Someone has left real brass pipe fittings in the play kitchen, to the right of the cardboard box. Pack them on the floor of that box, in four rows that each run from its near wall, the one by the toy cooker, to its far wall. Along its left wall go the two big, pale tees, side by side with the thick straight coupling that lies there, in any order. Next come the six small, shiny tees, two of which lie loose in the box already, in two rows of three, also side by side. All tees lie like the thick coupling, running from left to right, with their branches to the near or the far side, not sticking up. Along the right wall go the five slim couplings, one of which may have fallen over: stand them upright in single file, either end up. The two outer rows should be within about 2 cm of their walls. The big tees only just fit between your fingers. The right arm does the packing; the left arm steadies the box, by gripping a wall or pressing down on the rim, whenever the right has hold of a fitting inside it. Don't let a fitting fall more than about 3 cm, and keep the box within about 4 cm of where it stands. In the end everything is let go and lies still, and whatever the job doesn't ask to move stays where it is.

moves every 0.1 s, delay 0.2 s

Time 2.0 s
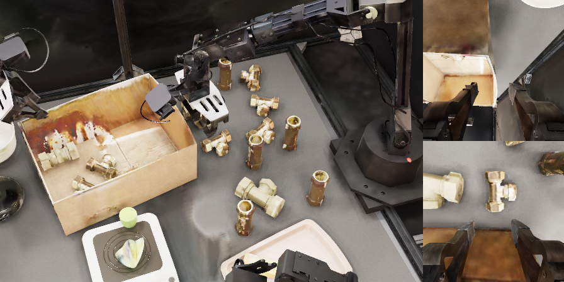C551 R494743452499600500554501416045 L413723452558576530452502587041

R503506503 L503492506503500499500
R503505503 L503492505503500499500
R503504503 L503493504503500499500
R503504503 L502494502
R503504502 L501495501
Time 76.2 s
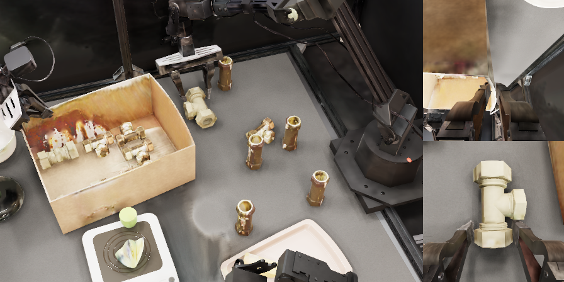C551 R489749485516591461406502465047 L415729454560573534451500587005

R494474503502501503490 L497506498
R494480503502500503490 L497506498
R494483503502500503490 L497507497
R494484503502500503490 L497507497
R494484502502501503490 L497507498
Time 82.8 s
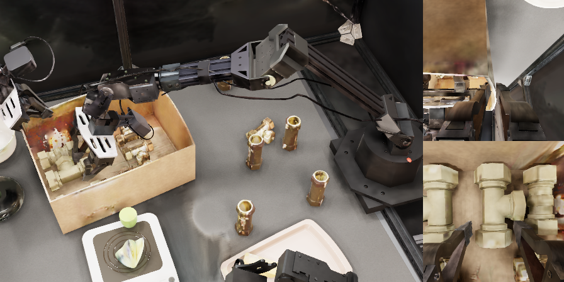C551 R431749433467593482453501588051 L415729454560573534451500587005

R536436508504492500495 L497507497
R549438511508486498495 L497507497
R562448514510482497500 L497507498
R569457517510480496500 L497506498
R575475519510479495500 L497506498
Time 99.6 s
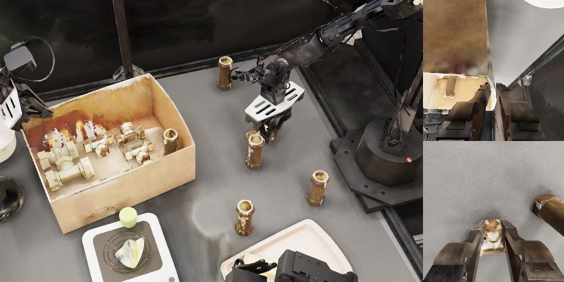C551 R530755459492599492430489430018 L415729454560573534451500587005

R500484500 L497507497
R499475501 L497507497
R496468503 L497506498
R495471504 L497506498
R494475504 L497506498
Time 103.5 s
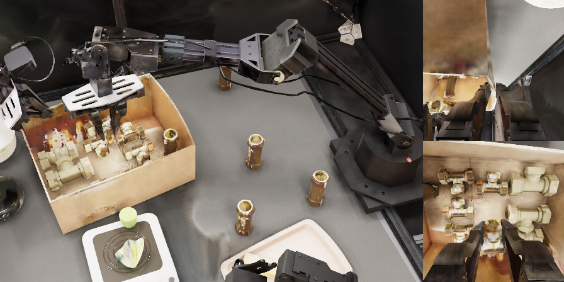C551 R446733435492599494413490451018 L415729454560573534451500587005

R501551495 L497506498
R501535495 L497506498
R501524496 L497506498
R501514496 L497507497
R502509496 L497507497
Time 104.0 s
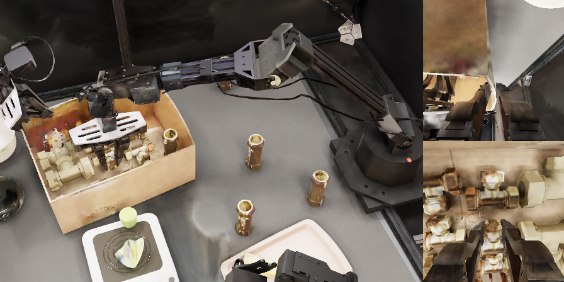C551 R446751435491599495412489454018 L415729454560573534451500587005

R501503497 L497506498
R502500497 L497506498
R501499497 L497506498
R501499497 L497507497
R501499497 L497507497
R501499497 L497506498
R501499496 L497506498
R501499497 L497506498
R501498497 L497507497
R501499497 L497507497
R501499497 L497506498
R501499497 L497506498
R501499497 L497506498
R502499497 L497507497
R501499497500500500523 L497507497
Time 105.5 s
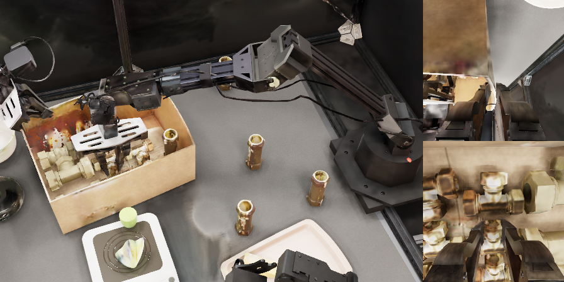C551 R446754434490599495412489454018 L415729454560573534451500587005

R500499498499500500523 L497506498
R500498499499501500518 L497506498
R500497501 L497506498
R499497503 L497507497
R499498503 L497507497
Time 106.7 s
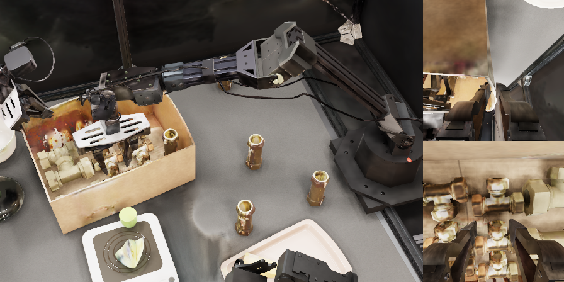C551 R450743433494600494411492454039 L415729454560573534451500587005

R539440478495496495500 L497506498
R545451475495496495500 L497506498
R555473470495496495500 L497506498
R563491467495496494500 L497507497
R567508465495496494500 L497507497
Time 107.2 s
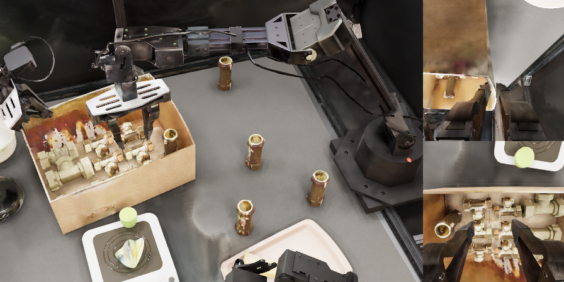C551 R469719424502599487413495451046 L415729454560573534451500587005

R568517465495496494500 L497506498
R568522466494497494500 L497506498
R568523466494497494500 L497506498
R563522469496498494500 L497507497
R558521472497498496500 L497507497
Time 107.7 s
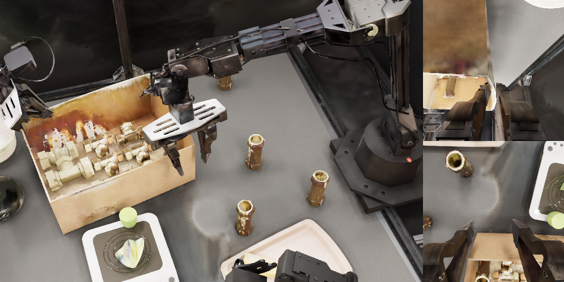C551 R496724412510598480415498447046 L415729454560573534451500587005

R547518477498498497500 L497506498
R538516482 L497506498
R522512490 L497506498
R510508495 L497507497
R504506499 L497507497
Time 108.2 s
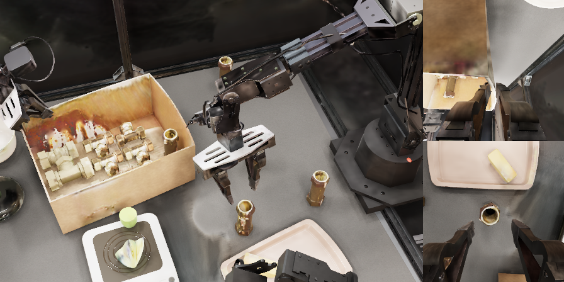C551 R515729403513597478417498445046 L415729454560573534451500587005

R502505500 L497506498
R502505500 L497506498
R502505499 L497506498
R501504500 L497507497
R501504500 L497507497
R501504500 L497506498
R501503500 L497506498
L497506498
L497507497
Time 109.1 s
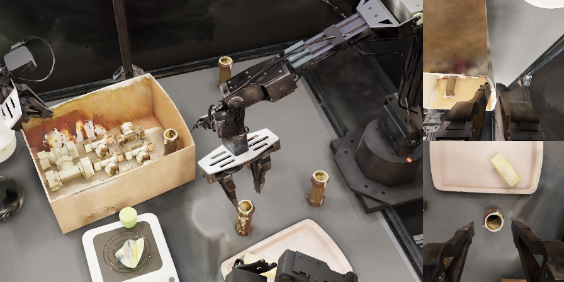C551 R515730403514597478416499445046 L415729454560573534451500587005

L497507497
L497506498
L497506498
R500510500 L497506498
R500519499 L497507497
R500525499 L497507497
R500525499 L497506498
R500516500 L497506498
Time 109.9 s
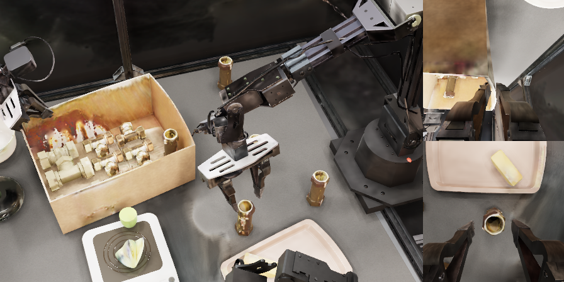C551 R516737402514597478416500446046 L415729454560573534451500587005

R500508500 L497506498
L497507497
L497507497
R500500500500500500460 L497506498
R500500500500500500460 L497506498
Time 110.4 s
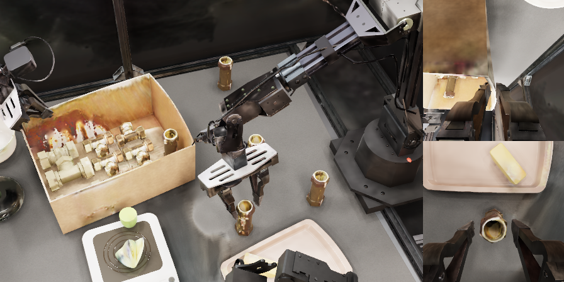C551 R516740402514597478416500446046 L415729454560573534451500587005

R500500500500500500467 L497506498
R500500500500500500472 L497506498
R500500500500500500472 L497506498
R500500500500500500472 L497507497
R500499500 L497507497
R500498500 L497506498
R500491500 L497506498
R500484500 L497506498
R499474500 L497507497
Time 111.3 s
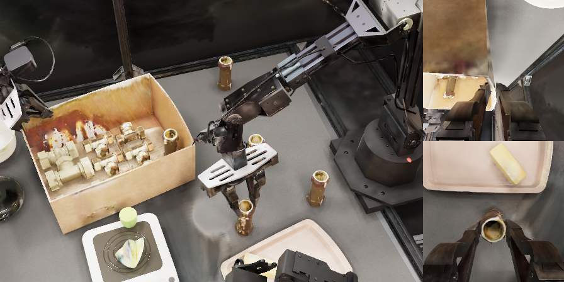C551 R516740402515596478416501446029 L415729454560573534451500587005

R495464499 L497507497
R495466499499500503490 L497506498
R495472498 L497506498
R495481498 L497506498
R495487498 L497507497
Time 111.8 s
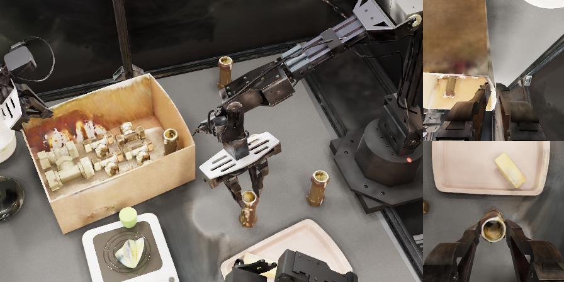C551 R517731403517596478417502445029 L415729454560573534451500587005

R496490499 L497507497
R495491499 L497506498
R497493498 L497506498
R498496499 L497506498
R499498499 L497506498
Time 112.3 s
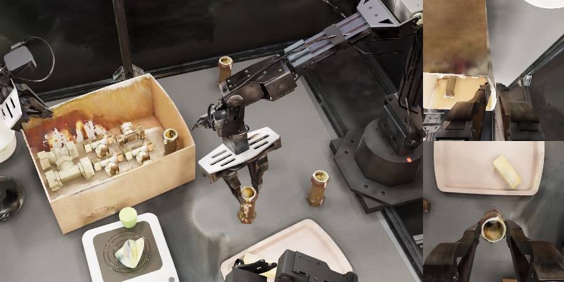C551 R516728402515596478416500445029 L415729454560573534451500587005

L497506498
L497507497
L497507497
L497506498
L497506498
L497506498
L497507497
R493492507 L497507497
R485483513500501501490 L497506498
R472470526500501503490 L497506498
R462461536500501503490 L497506498
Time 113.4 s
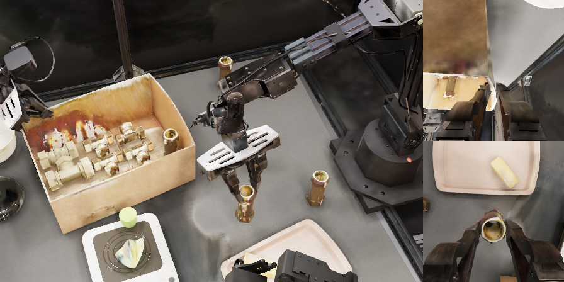C551 R514725403514596477416499445029 L415729454560573534451500587005

R457456542501502501490 L497506498
R455455543502503499490 L497506498
R454455543502504498490 L497507497
R455454543502504497490 L497507497
R459463540502503496490 L497506498
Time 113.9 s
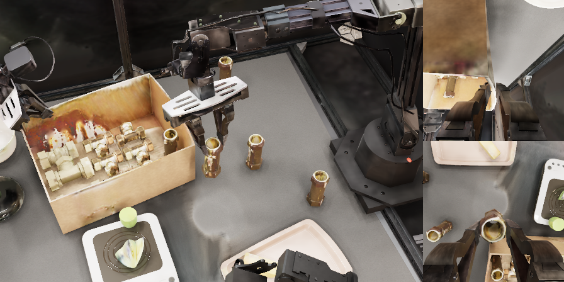C551 R495705418510597478414497449029 L415729454560573534451500587005

R463473537502502496490 L497506498
R472497528502502496490 L497506498
R478516522501502496490 L497506498
R488542513501501495490 L497506498
R495561507501501495490 L497507497
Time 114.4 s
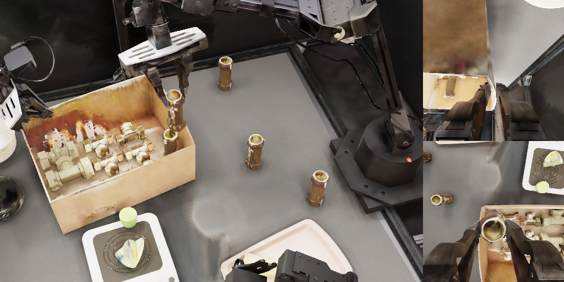C551 R480696432514597480412503453029 L415729454560573534451500587005

R500573503501501495490 L497507497
R502578500500500494490 L497506498
R504571502500499495490 L497506498
R505563504500499497490 L497506498
R504545506 L497507497
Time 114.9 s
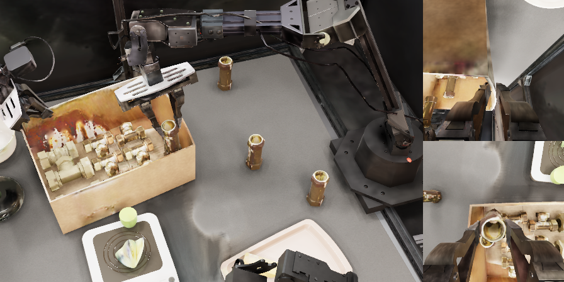C551 R479723432520596481412509454029 L415729454560573534451500587005

R504534507 L497507497
R504523506 L497506498
R503518505 L497506498
R503512503 L497506498
R504508503 L497507497
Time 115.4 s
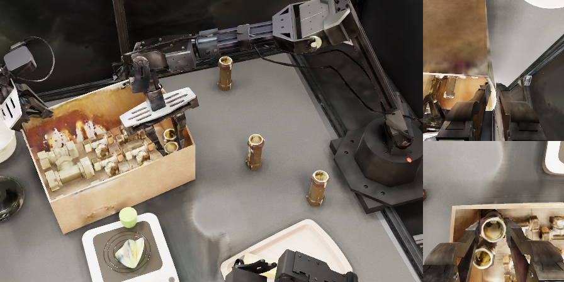C551 R479736433520596481412509454029 L415729454560573534451500587005

R503505503 L497507497
R504505503 L497506498
R504505503 L497506498
R503505503 L497506498
R503504503 L497506498
R502503502 L497507497
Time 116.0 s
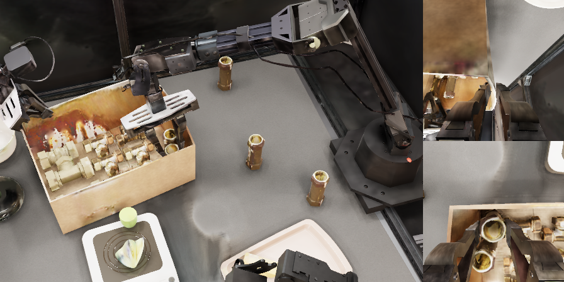C551 R479737434520596481412509454029 L415729454560573534451500587005

R501501500 L497507497
L497506498
L497506498
L497506498
L497507497
R500500499500500500514 L497507497
R500500500500500500509 L497506498
R500500500500500500507 L497506498
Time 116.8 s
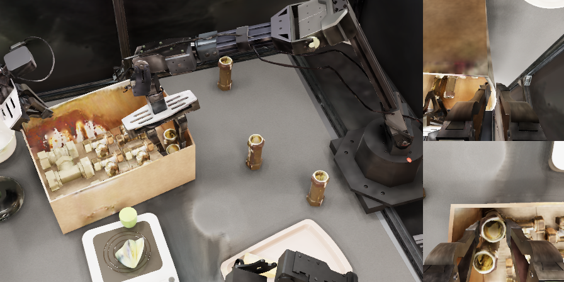C551 R480738434521596481412510454029 L415729454560573534451500587005

L497506498
L497506498
L497507497
R498488499 L497507497
R496475497 L497506498
R497452497 L497506498
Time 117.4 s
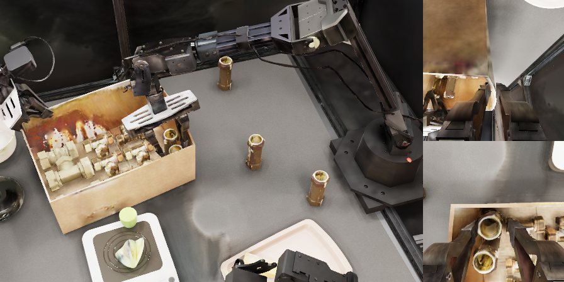C551 R480737434522596481412511453037 L415729454560573534451500587005

R501435497 L497506498
R513434494501500503509 L497506498
R524442491501500504509 L497507497
R541465487503499506505 L497507497
R556484485504498506500 L497506498
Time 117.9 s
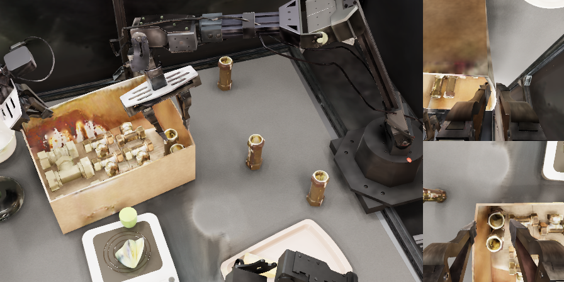C551 R483717434521596481412510453045 L415729454560573534451500587005

R566503483505497508500 L497506498
R571515483506497508500 L497506498
R574522483506496508500 L497507497
R574525484507496508500 L497507497
R574526485507496508500 L497506498
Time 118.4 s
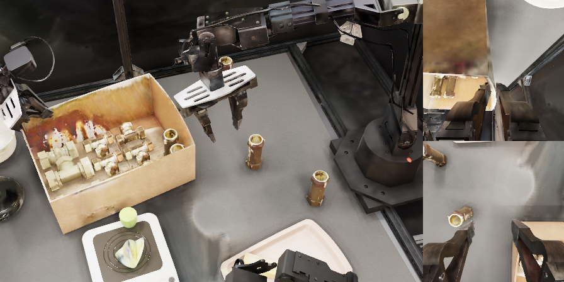C551 R511717428512599488413505450045 L415729454560573534451500587005

R574527485506496507500 L497506498
R569526487506497506500 L497506498
R564525489506497505500 L497507497
R551520491504497503500 L497507497
R541516493503498501500 L497506498
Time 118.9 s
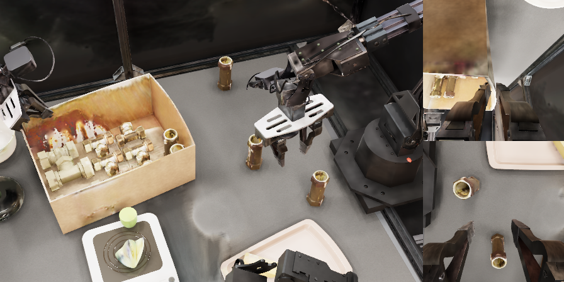C551 R542727422501600497415499447045 L415729454560573534451500587005

R524511497 L497506498
R511507500 L497506498
R503505501 L497507497
R502505501 L497507497
R501504501 L497506498
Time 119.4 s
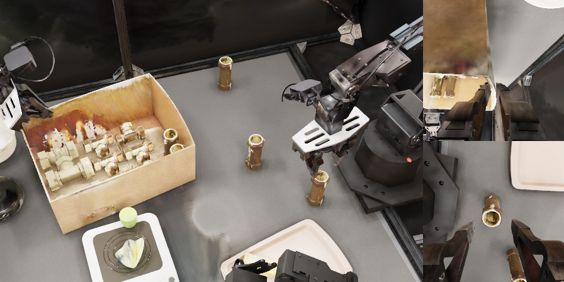C551 R553729420498600498416498445045 L415729454560573534451500587005

R501504501 L497506498
R501503501 L497506498
R501502500 L497506498
L497506498
L497507497
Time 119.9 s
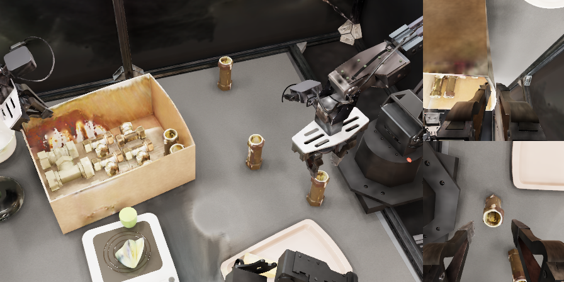C551 R553730421499600499416499446045 L415729454560573534451500587005

L497507497
L497506498
L497506498
R499509500 L497506498
R499519500 L497506498
R500525500 L497507497
R500526500 L497507497
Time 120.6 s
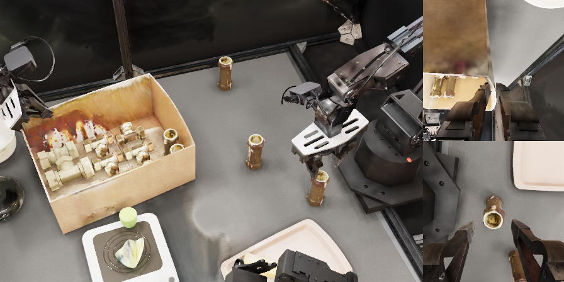C551 R553734420500600499416499446045 L415729454560573534451500587005

R499516500 L497506498
R499507501 L497506498
R500502501 L497506498
L497507497
R500501501500500500460 L497507497
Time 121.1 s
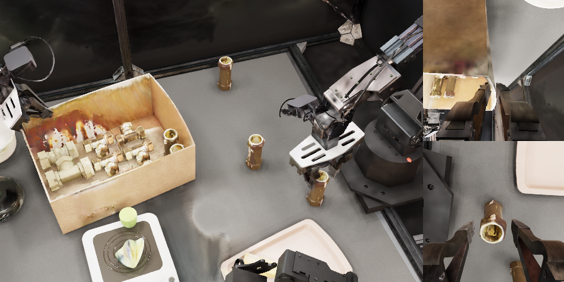C551 R553739420500600499416499445045 L415729454560573534451500587005

R500500501500500500460 L497506498
R500500501500500500468 L497506498
R500500501500500499471 L497506498
R500500501500500500471 L497507497
R500500501500500500471 L497507497
